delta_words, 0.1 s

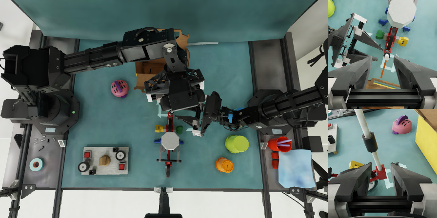R 63 667 130, -93 33 19, 24 12 96, 29. L 36 512 129, 12 91 -40, -97 3 -23, 34. Camera 784, 0 98 21, 100 0 0

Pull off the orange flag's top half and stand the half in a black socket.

R left 3 up 7 near 4 tipaway 1 cw 1 tipleft 1 open 1 L left 3 up 1 away 8 cw 1 tipleft 2 open 1
